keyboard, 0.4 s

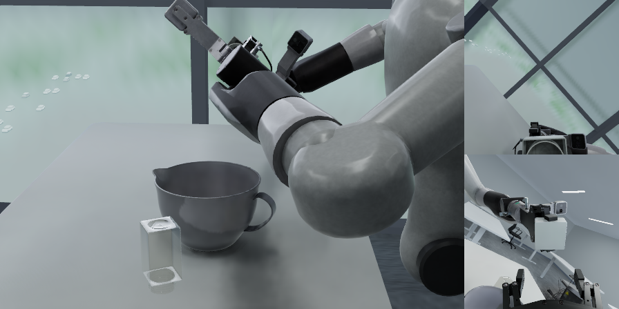R 29 259 1285, -32 -32 -89, -69 -56 45, 68. L 9 205 1192, -7 5 100, 65 -76 8, 57. Camera 568, 0 32 95, 100 0 0

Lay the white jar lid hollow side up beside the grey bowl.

R> d1 f6 w5 e1 L> x40
